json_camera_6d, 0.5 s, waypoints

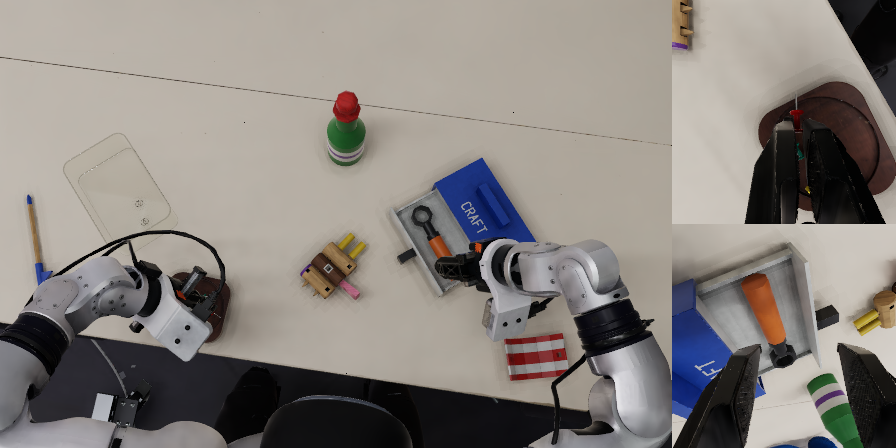R 158 51 907, -40 3 91, -90 19 -40, 45. L -174 111 911, 47 25 84, -60 79 10, 5. Camera 970, 0 -25 -97
{"right": {"position": [0.158, 0.051, 0.907], "rotation": [0.181, 0.982, 0.052, -0.896, 0.187, -0.402], "gripper": 0.045}, "left": {"position": [-0.174, 0.111, 0.911], "rotation": [0.643, 0.557, -0.526, -0.603, 0.792, 0.101], "gripper": 0.005}}

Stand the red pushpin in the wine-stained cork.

{"right": {"position": [0.134, 0.050, 0.894], "rotation": [-0.134, 0.990, -0.053, -0.774, -0.138, -0.618], "gripper": 0.058}, "left": {"position": [-0.137, 0.092, 0.900], "rotation": [0.469, 0.833, -0.291, -0.796, 0.542, 0.269], "gripper": 0.000}}
